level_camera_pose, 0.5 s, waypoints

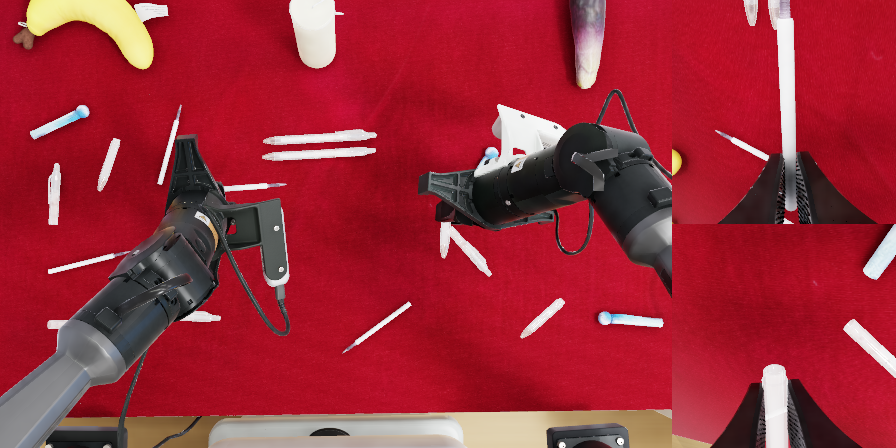R 128 746 51, -43 89 -13, 90 41 -18, 10. L -150 742 73, -4 92 40, 7 40 -91, 5. Camera 853, -1 100 5, 100 1 0
R532687263457589487590541482010 L462685268496592540507540409005

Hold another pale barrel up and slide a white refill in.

R528680254439579494577561516000 L476681275518581556476558422000
